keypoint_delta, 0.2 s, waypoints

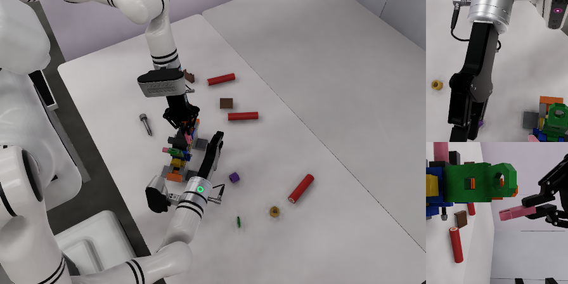R 13 752 534, 31 10 95, 2 -99 10, 28. L -70 756 564, 18 94 -29, -97 22 11, 7. Camera 935, 0 82 57, 100 0 0

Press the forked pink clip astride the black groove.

R500499501499495501499504500 L509510482491503519478509518
